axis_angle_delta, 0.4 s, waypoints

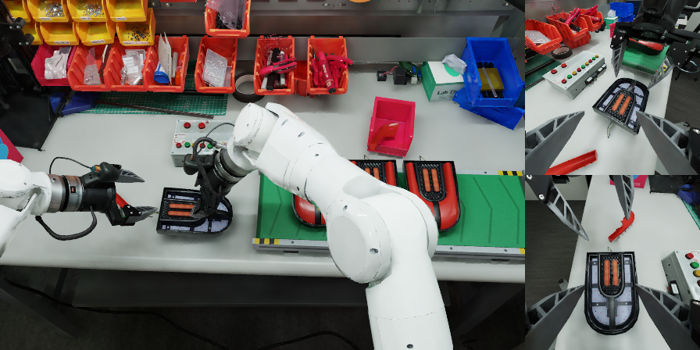R 516 154 100, 3 58 -82, 100 -7 -1, 76. L 517 267 120, 34 -68 -65, -90 -43 -2, 76. Camera -9 -12 965, 56 2 -83, -2 -100 -4

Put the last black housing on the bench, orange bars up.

right position: 0.0 0.0 -0.1; rotation: -0.85 -0.04 0.52 0.2; gripper: 7.6
left position: -0.2 0.5 0.4; rotation: -0.68 -0.10 0.73 4.6; gripper: 7.6
